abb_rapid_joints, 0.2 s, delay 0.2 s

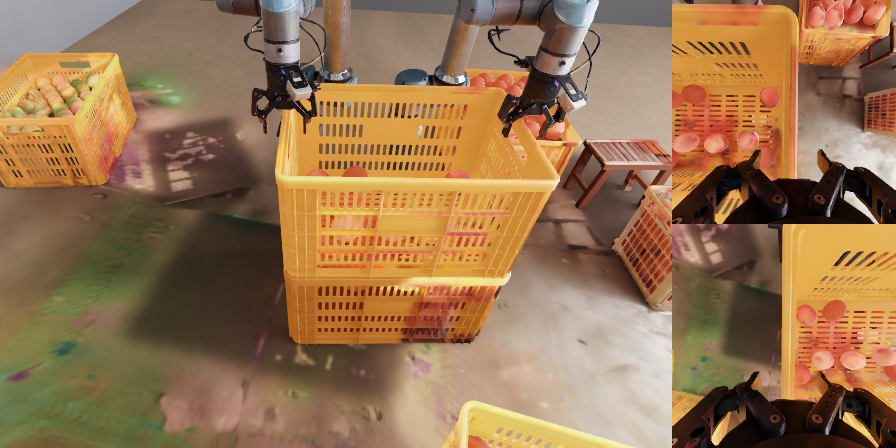R joints 80 -85 86 -97 -88 -14, 575 -156 632, 12 1 -99, -9 100 0, 88. L joints 100 -81 79 -87 -90 5, 527 426 635, 0 0 -100, -9 100 0, 87. Camera 1460 4 1199, -72 -2 -70, -6 100 3
T_ROB_R: MoveAbsJ [80.1,-84.9,86.0,-97.4,-88.1,-13.9], vmax, fine, tool0;
T_ROB_R: g_MoveTo 87.6;
T_ROB_L: MoveAbsJ [99.8,-80.9,78.7,-87.2,-89.8,5.4], vmax, fine, tool0;
T_ROB_L: g_MoveTo 87.2;

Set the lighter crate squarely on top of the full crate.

T_ROB_R: MoveAbsJ [80.1,-84.9,82.6,-94.0,-88.1,-13.9], vmax, fine, tool0;
T_ROB_L: MoveAbsJ [99.8,-80.7,75.2,-83.9,-89.8,5.4], vmax, fine, tool0;
T_ROB_L: g_MoveTo 87.6;
